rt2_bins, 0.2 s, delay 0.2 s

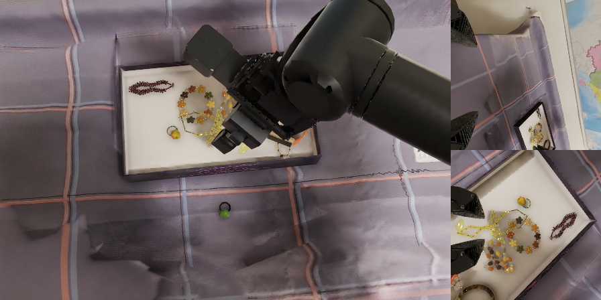R 489 -6 30, 21 25 -95, 76 -65 0, 31. L 266 445 207, 75 -29 -59, -36 -93 0, 92. Camera 167 26 859, 33 -3 -94, -8 -100 0

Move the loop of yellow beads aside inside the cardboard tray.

0 127 128 137 128 129 128 167 128 128 128 128 128 128 0
